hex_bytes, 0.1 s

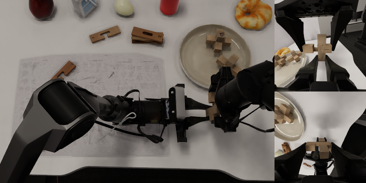R 198 737 255, -12 99 12, 1 12 -99, 69. L 187 779 250, 99 16 4, 1 16 -99, 19. Camera 859, 1 93 37, 100 -1 0

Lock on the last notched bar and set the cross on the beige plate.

80982380D7FD8067FD6F97FF7FD805800800800F13
